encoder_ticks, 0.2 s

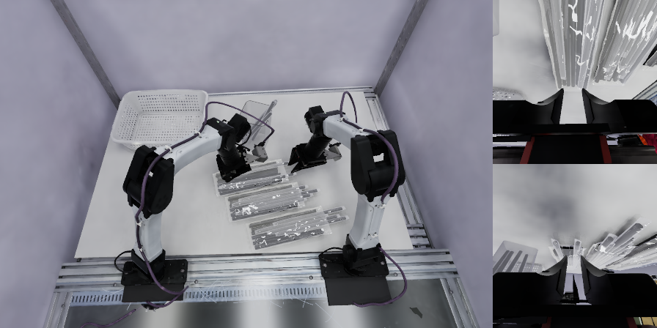R joints 11 111 77 -55 -14 87, 336 -159 56, -2 24 -97, -97 -24 -4, 26. L joints -38 114 90 -59 5 39, 306 75 74, 5 -16 -99, -97 -23 -1, 40. Camera -186 -9 937, 52 2 -85, -3 -100 -4
2179,3310,2927,1419,1893,3043,26,1616,3350,3077,1380,2108,2492,40

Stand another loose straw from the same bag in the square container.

2172,3317,2926,1395,1885,3051,26,1612,3347,3073,1367,2116,2495,40
